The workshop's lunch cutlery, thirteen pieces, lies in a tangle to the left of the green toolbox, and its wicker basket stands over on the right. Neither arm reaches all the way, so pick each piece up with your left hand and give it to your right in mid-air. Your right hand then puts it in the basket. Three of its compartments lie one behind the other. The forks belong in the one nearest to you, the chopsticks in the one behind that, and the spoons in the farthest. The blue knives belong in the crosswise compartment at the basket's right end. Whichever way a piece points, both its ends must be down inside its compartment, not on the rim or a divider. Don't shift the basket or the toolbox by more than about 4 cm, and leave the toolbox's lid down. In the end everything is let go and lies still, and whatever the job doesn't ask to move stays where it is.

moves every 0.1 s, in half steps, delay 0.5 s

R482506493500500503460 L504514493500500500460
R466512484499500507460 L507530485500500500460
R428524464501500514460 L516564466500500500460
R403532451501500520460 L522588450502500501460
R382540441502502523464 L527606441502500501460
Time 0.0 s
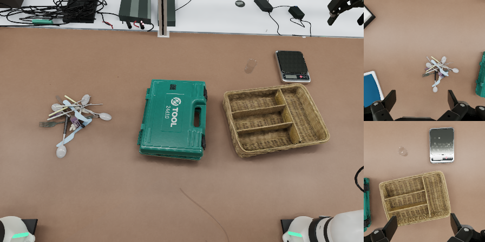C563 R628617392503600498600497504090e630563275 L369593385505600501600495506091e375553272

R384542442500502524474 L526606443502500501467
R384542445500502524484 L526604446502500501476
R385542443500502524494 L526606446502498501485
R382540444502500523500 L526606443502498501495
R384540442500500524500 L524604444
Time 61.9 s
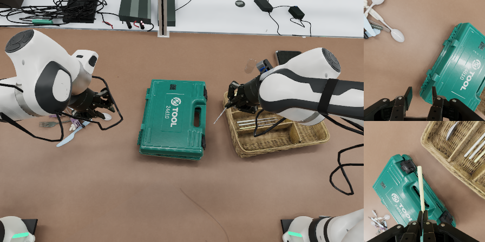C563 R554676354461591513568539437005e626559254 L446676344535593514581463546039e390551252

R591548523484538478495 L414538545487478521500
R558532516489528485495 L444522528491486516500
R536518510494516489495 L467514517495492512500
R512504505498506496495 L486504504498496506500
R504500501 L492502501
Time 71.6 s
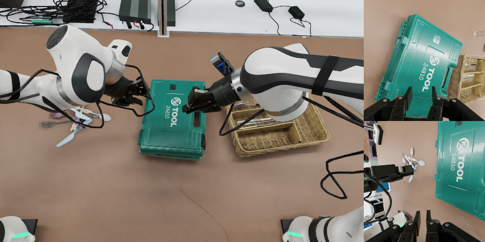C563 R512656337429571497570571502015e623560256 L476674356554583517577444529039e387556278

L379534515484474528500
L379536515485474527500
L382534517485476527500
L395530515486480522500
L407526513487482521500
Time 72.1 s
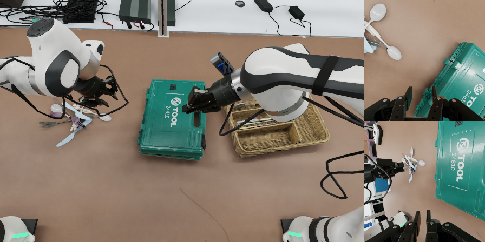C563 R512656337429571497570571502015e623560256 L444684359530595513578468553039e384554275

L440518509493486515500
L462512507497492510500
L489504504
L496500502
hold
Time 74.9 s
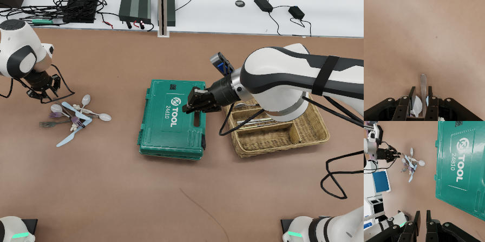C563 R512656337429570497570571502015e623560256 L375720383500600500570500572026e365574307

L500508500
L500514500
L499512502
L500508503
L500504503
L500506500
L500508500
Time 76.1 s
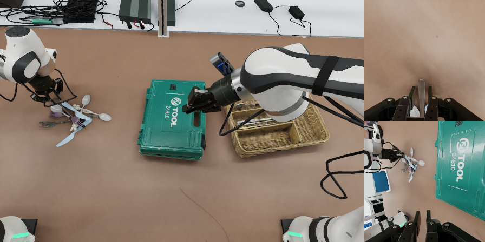C563 R512656337429570497570571502015e623560256 L375725383500600500570500572026e365578310

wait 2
L500500500500500500474
L500500500500500500474
L500500500500500500478
L500500500500500500487
L500500500500500500488
L500500500500500500488
L500482500
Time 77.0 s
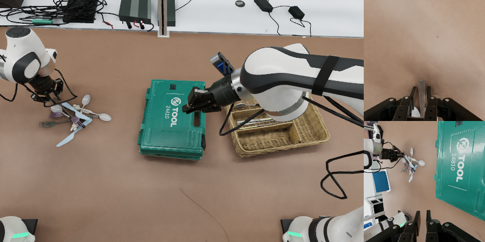C563 R512656337429570497570571502015e623560256 L374725384500600500570500572013e365578310

L500462500
L500412497
L500378494
L505358494504508493490
L511362494507514485490
L541380486510516482490
L568390479510518482490
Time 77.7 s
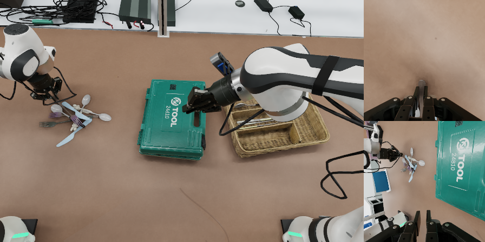C563 R512656337429570497570571502015e623560256 L374720384500600501569499572012e366575307

L614426474511520481490
L624454472511518481490
L630480475511518481490
L632484476513518482490
L633482475513518482490
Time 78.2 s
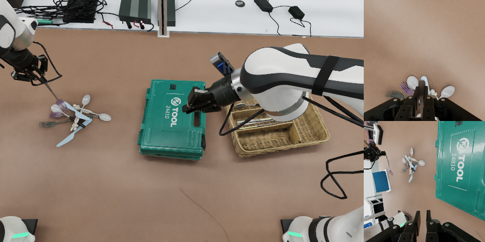C563 R512656337429570497570571502015e623560256 L380686384510599507576488564012e369560288

L631484473514518481490
L633484475514518481490
L630484475513518482490
L634482476513518482490
L633482477511518481490
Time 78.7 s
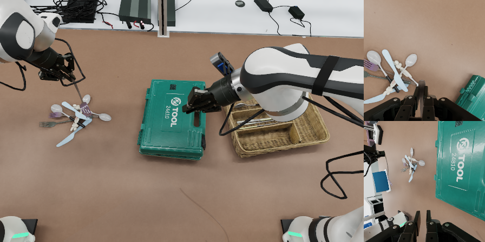C563 R512656337429570497570571502015e623560256 L417676377530594515582467546012e379554275

L635486479511518481490
L633486480511518481490
L636484480514518481490
L636482477514518481490
L622484481512514484490
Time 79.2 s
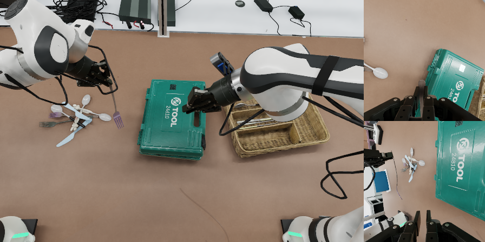C563 R512656337429570497570571502015e623560256 L453671370548585519581448527012e385554274

L605486485509514484490
L569492493506510490490
L545494497504506493490
L518496497
L507496498
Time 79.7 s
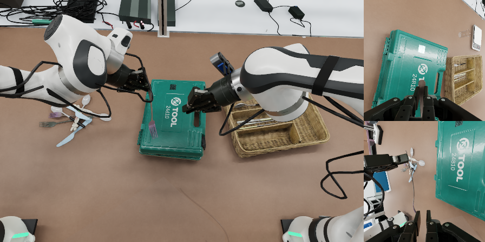C563 R512656337429570497570571502015e623560256 L485668364563575520575435509012e388557280

hold
hold
L503498497
L503498497
L501498498
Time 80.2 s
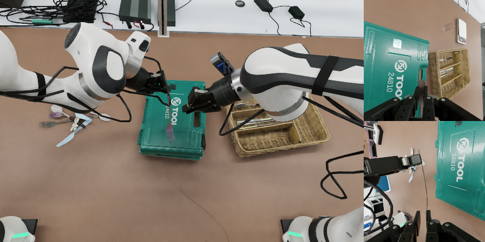C563 R512656337429570497570571502015e623560256 L498666362569570518571429502012e390560287

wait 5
R491512508501500498508
R481524516503502500508
R463544524504502501506
R452554525507502501500
R453548518
R459538507
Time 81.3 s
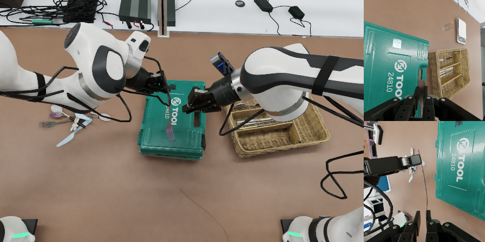C563 R511656337429571497571571503016e622560257 L498666362569570518571429501012e389560287

R475518502
R486512504
R493504502
hold
hold
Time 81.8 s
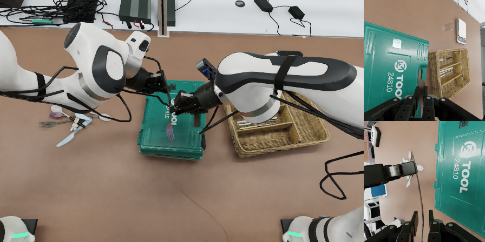C563 R501668341429571500571571504023e612563266 L498666362569570518571429501012e389560287

hold
hold
R501500498500502500477
R503500500500500500477
R503500500500500500480
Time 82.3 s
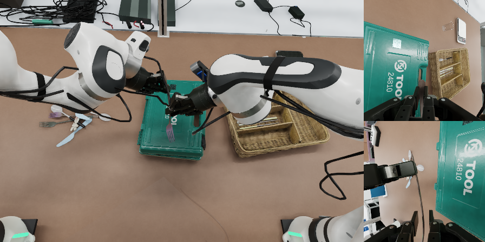C563 R499670342429571500570571504023e610564268 L498666362569570518571429501012e389560287

R503500500498500499489
R503500500498500499489
R502500501500500500489
hold
hold
hold
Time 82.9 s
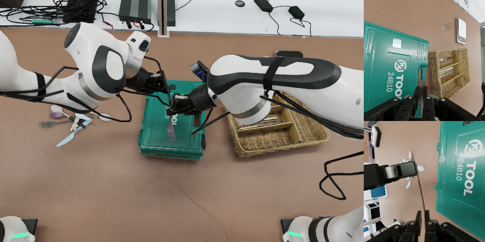C563 R499670342429570501570571504011e610564268 L498666362569570518571429501012e389560287

hold
L499500502500500500528
L499500502500500500528
L486488498500500500526
R496498499 L477474490500500500517
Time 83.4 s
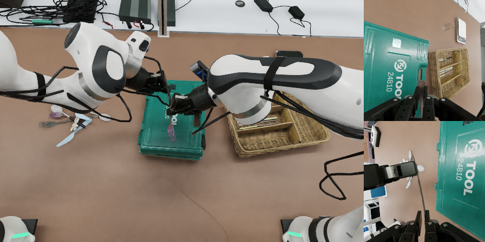C563 R499669341429571501570571504010e610563268 L499666362570570518571429501012e389560286

R513496498 L438454483496494505508
R535498499 L408446479492490509500
R579498497492514493490 L381488485484480518500
R606498496486530488490 L379530493478470523500
R621504491483540480490 L380568507475466526500
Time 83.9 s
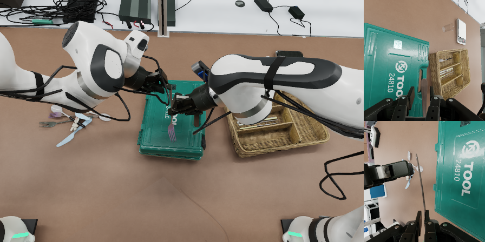C563 R499670342429571501571571504010e611563267 L496664362569570519571429501040e389558281

R618508491480546477490 L382564514478466526500
R620514495480548477490 L386560510477466527500
R622516497480548477490 L388562507477466527500
R621520494480546477490 L386562510477466527500
R620524495478546476490 L385564511478466526500
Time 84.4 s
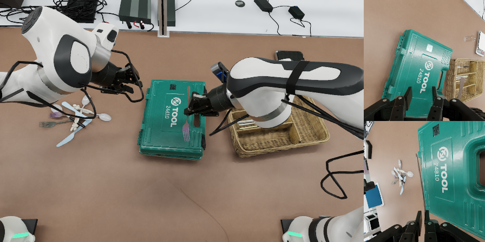C563 R520670342435576508574565483010e619561260 L466665361552583522578444528040e389552264

R617528496480548477490 L386564510478466526500
R617532496478548476490 L387562511478466526500
R616536494480548477490 L399554513479470524500
R615538496478548476490 L412548514482474521500
R612544496480546477490 L445532508487484515500
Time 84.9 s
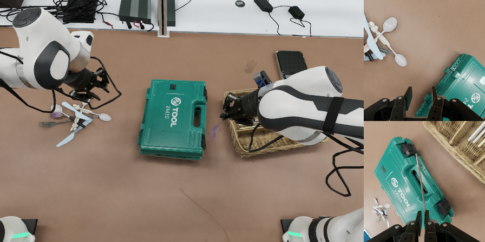C563 R549675342455588515569545443010e629559247 L437679363526595516575469559040e384553271

R608548498478546476490 L469520505492490509500
R596546499481542479490 L493506502497494503500
R585544502483538480490
R554526502490526487490
R533516502494514492490
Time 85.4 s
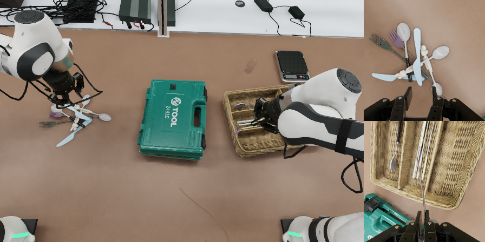C563 R583686341482598510537516409010e627560239 L408695365502600501558498582040e376558285

R510504501498506496490
R504502501
hold
hold
hold
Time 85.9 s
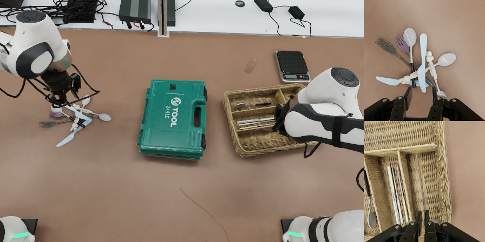C563 R601695340497600500511501401010e622559244 L407695365500600500556500583040e375559287

hold
R500522500499498502490 L486516504505502497487
R500544500500496503490 L469530508511502491487
R502572501 L450564512520502483491
R502584501 L444582515524502478500
R502572501 L467590514517502486500
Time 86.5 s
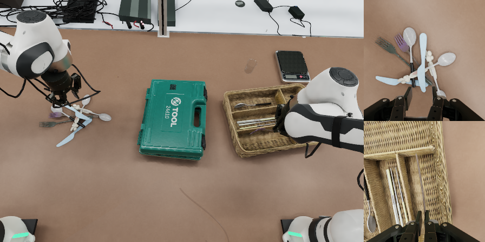C563 R602695340498600500510500400010e622559246 L407696365500600500556500583040e374559288

R500556503 L491582513508502494500
R500532503 L511550515
R499520502 L508528509
R499508502 L495508503
hold
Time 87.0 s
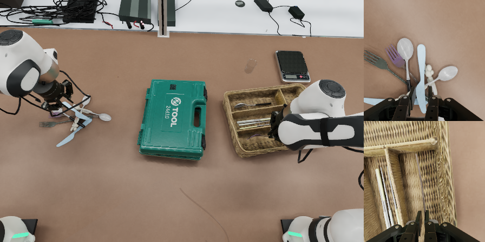C563 R602712340497600499511500401010e623560261 L396712368513598515555480581027e369563293

hold
hold
R500502500 L502504501
R500506500 L503510503
R500508500 L503512503
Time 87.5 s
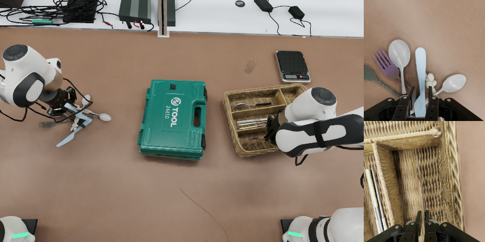C563 R602717340497600500511500401010e625562271 L397720370513598516556480580027e367569301

R503508500 L502510501
R502506501 L499506502
R500506500 L499504502
R500506500 L502506501
R502504501 L502506501
L502506501
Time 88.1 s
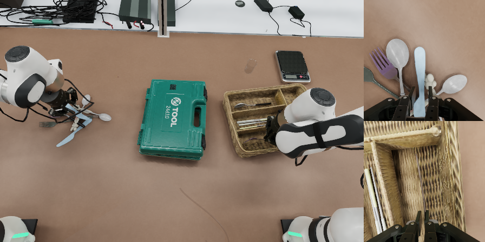C563 R602718340497600500511500401010e625562272 L398721370513598516556480580027e367570302

L501506498
hold
hold
hold
hold
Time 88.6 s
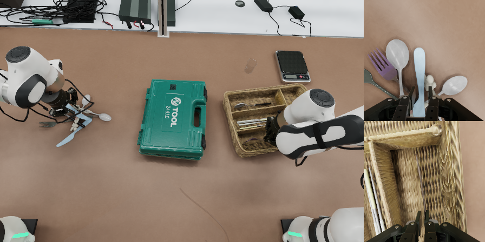C563 R602719340497600500511500401010e625563273 L398722371513598516556480580027e368570303

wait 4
R500500500500500500514 L500500500500500500474
R500500500500500500510 L499500502500500500474
R500500500500500500510 L499500502500500500477
L499500502500500500487
R500484500 L500482500500500500489
